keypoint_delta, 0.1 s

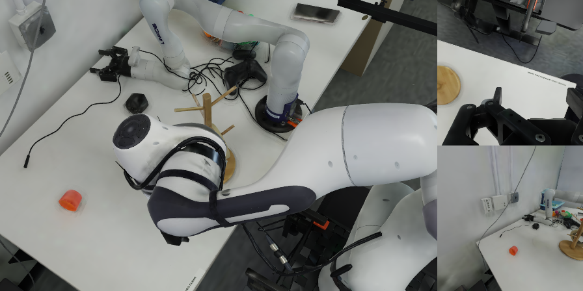R -60 929 393, 23 97 -3, -26 3 -96, 86. Camera 1261, 0 84 54, 100 0 0

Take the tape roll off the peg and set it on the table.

R499518506497485528547501531
